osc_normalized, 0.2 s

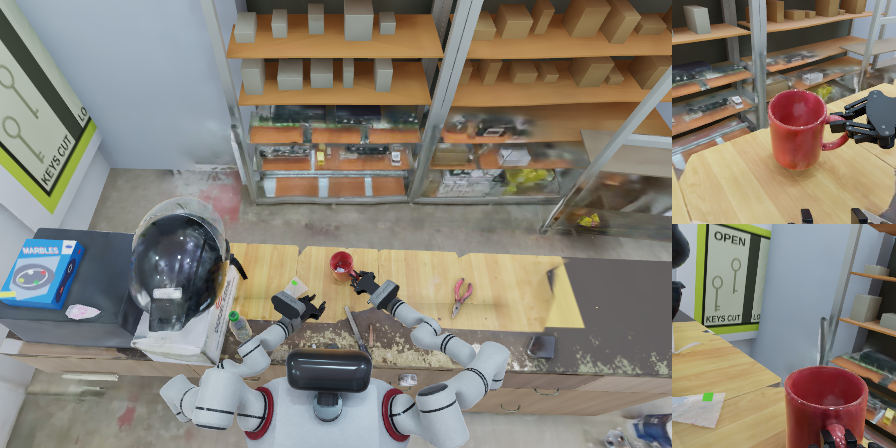R 479 -74 98, 70 65 -30, 71 -68 19, 10. L 372 49 107, 69 -47 -56, -56 -83 0, 35. Camera -138 -9 1342, 55 0 -83, 2 -100 1

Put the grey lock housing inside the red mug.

[0.029, -0.009, 0.010, 0.042, 0.059, -0.013, 1.00, 0.000, 0.000, 0.000, 0.000, 0.000, 0.000, -0.09]
